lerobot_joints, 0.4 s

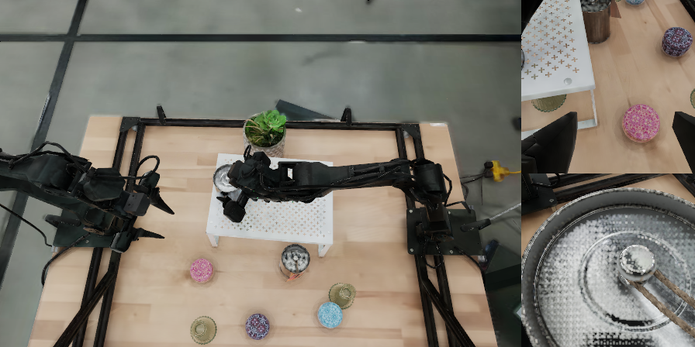R joints -1 117 102 -25 18 15, 60 106 205, 31 72 -62, 92 -40 -1, 79. L joints -13 39 49 -52 0 1, -57 246 243, -19 -73 -66, -97 25 0, 56. Camera -305 20 1041, 43 1 -90, 2 -100 0
{"right_j1.pos": -0.7, "right_j2.pos": 116.9, "right_j3.pos": 102.3, "right_j4.pos": -25.3, "right_j5.pos": 17.9, "right_j6.pos": 15.1, "right_grip.pos": 99, "left_j1.pos": -12.8, "left_j2.pos": 38.5, "left_j3.pos": 49.0, "left_j4.pos": -52.3, "left_j5.pos": 0.4, "left_j6.pos": 0.9, "left_grip.pos": 70}

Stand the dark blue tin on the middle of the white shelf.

{"right_j1.pos": 0.4, "right_j2.pos": 112.4, "right_j3.pos": 99.3, "right_j4.pos": -26.9, "right_j5.pos": 19.1, "right_j6.pos": 16.3, "right_grip.pos": 100, "left_j1.pos": -12.8, "left_j2.pos": 38.5, "left_j3.pos": 49.0, "left_j4.pos": -52.3, "left_j5.pos": 0.4, "left_j6.pos": 0.9, "left_grip.pos": 70}
